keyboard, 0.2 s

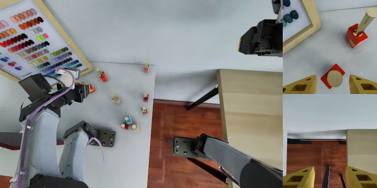R 278 295 227, 3 88 48, 100 1 -8, 33. L -296 519 217, 15 72 67, 98 -1 -21, 34. Camera 606, -5 95 31, 100 6 0

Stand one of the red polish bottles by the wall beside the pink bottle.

L> d1 f5 w1 x1
